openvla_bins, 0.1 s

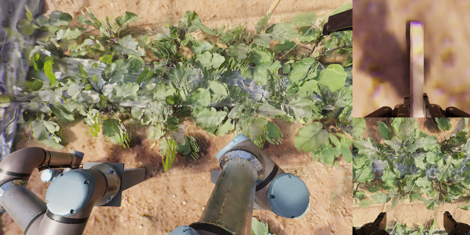R 369 -193 397, 2 -24 97, -100 1 3, 88. L -766 427 1388, 1 26 97, -21 94 -25, 20. Camera 1470, -1 -25 -97

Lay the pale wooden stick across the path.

128 128 128 128 128 128 255 128 125 118 128 128 128 1
